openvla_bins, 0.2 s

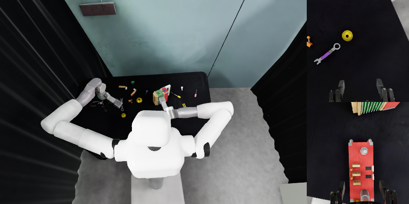R 84 137 1293, -8 25 97, 95 -27 15, 71. L -339 31 1243, 0 49 87, -45 78 -43, 69. Camera 1278, 0 -48 -88

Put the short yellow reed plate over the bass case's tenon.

128 128 128 128 128 128 253 129 128 128 128 128 128 246
